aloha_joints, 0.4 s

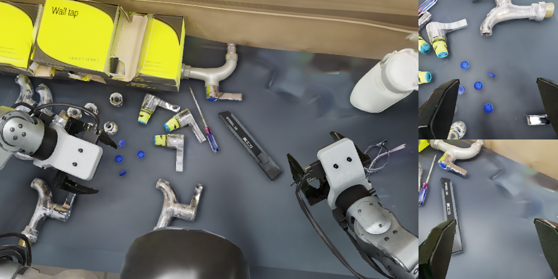R joints -30 -97 56 -37 75 -6 -10, 254 -151 102, 69 43 -58, 53 -85 -1, 70. L joints -70 94 -86 -1 -40 -23 -65, 192 173 81, -18 -61 -77, -96 29 -1, 69. Camera 121 -4 943, 15 2 -99, 11 -99 0
[-1.228, 1.638, -1.505, -0.015, -0.691, -0.408, -1.142, 0.85, -0.522, -1.697, 0.981, -0.648, 1.312, -0.096, -0.172, 0.85]

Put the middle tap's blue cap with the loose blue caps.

[-1.148, 1.851, -1.551, -0.106, -0.868, -0.425, -1.030, 0.86, -0.522, -1.697, 0.981, -0.648, 1.312, -0.096, -0.172, 0.85]
